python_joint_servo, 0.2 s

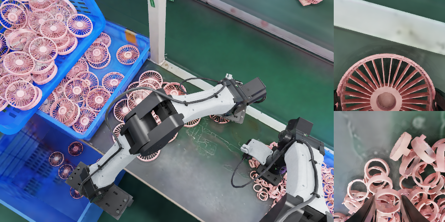R joints 2 109 74 -60 3 -80, 319 -209 49, -9 -6 -99, 99 -15 -8, 25. L joints -29 131 103 -51 -13 -43, 442 6 36, 28 10 -95, 26 -97 -3, 88. Camera 49 -15 868, 32 20 -93, 53 -85 0
right.servo_j([0.030, 1.903, 1.294, -1.054, 0.057, -1.390])
right.gripper.move(0.025)
left.servo_j([-0.511, 2.291, 1.801, -0.882, -0.231, -0.747])
left.gripper.move(0.088)

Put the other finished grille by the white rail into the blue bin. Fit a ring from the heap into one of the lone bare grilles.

right.servo_j([0.185, 1.908, 1.436, -1.190, 0.034, -1.212])
right.gripper.move(0.020)
left.servo_j([-0.369, 2.008, 1.585, -0.873, -0.195, -0.565])
left.gripper.move(0.082)
